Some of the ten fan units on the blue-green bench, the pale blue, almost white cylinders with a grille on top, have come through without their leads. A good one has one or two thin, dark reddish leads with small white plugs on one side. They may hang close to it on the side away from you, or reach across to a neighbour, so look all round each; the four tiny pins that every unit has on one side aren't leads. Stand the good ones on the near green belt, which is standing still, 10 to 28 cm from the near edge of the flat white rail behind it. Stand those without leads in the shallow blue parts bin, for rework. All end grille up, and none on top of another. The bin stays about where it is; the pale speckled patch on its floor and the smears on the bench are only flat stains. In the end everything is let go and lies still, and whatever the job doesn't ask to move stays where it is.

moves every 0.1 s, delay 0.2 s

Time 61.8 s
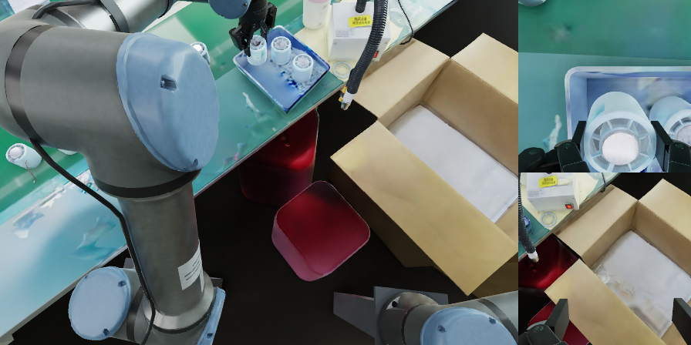C569 R600588320506588548599499489087 L487672405500600500575500567057

hold
hold
hold
L500500499500499500516
L500500499500499500516
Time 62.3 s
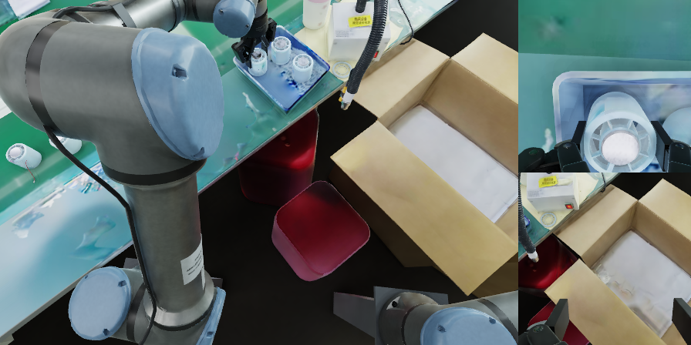C569 R600588320506588548599499489087 L487680404500600500575500567057

L500486499500499500516
L499471500500500500513
L495451494
L491442487
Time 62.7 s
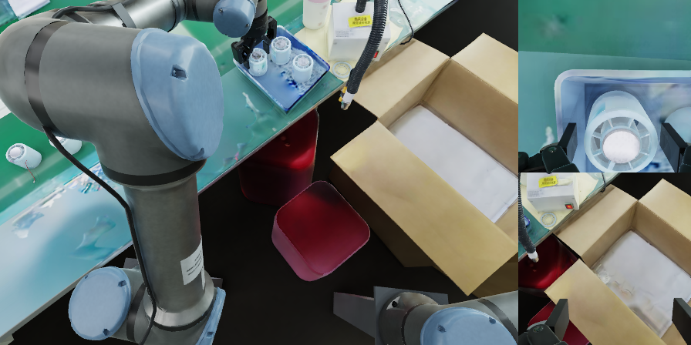C569 R600588320506588548599499489087 L487678404500600499574500567073

L492459489
L496482495
hold
hold
